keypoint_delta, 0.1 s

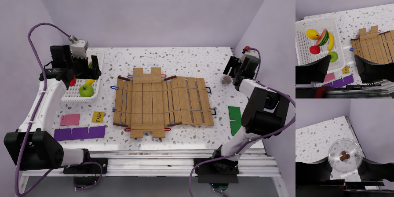R 476 729 598, 28 44 85, 95 1 -32, 71. L -271 624 507, 19 60 78, 98 -6 -20, 87. Camera 850, 0 87 50, 100 0 0

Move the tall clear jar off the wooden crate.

R499502497485501505515502495 L500500500
